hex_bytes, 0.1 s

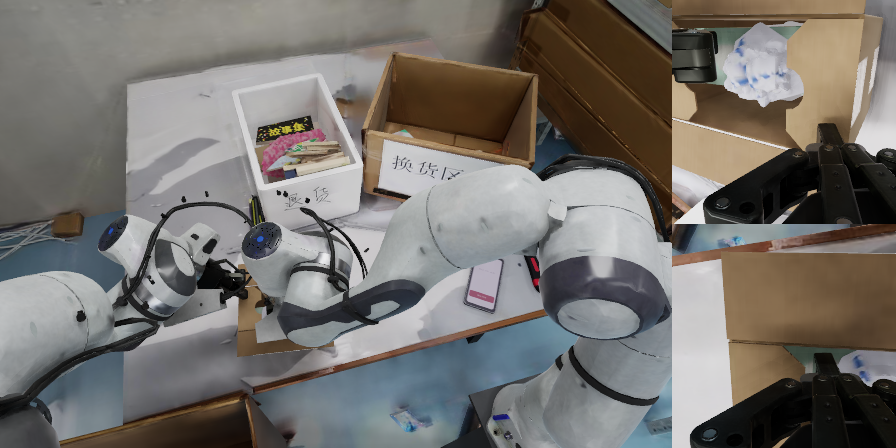R -76 904 346, 13 99 1, -99 13 -11, 0. L -211 881 391, 45 89 8, -89 45 -10, 0. Camera 1032, 0 84 55, 100 0 0

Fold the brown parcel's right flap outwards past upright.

7FE7E37B3800800800FFF800800800800800800FEA
